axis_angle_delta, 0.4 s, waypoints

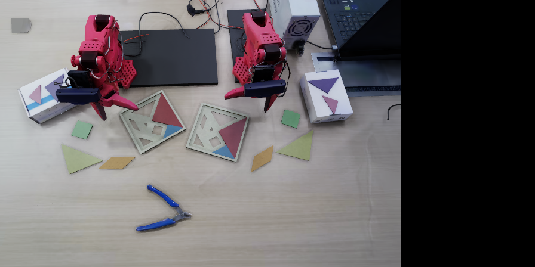R 124 -194 32, 46 -4 -89, -38 -91 -16, 115. L 111 194 30, 40 5 -91, -16 99 -1, 115. Camera 388 24 622, -34 2 -94, 4 100 1

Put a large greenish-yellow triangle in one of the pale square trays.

right position: 0.5 0.4 1.4; rotation: 0.57 0.27 -0.78 2.7
left position: 0.7 0.4 1.4; rotation: -0.31 0.24 0.92 6.0; gripper: 7.0
